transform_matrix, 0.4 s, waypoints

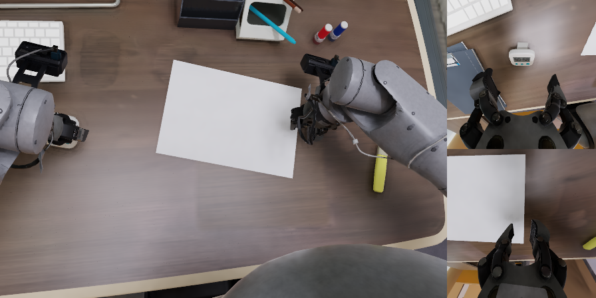R 369 -185 29, 1 5 -100, -23 -97 -5, 34. L 365 309 102, 21 -5 -98, -25 -97 0, 103. Camera 155 186 850, 20 -23 -95, -9 -97 21
right matrix: 0.973 -0.231 0.012 0.369 -0.231 -0.972 0.051 -0.185 -0.001 -0.052 -0.999 0.029; gripper: 0.034
left matrix: 0.945 -0.253 0.206 0.365 -0.247 -0.968 -0.054 0.309 0.213 0.001 -0.977 0.102; gripper: 0.103

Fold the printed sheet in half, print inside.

right matrix: 0.972 -0.234 0.027 0.370 -0.235 -0.971 0.052 -0.184 0.014 -0.057 -0.998 0.020; gripper: 0.033
left matrix: 0.946 -0.251 0.207 0.365 -0.245 -0.968 -0.057 0.309 0.215 0.003 -0.977 0.103; gripper: 0.102
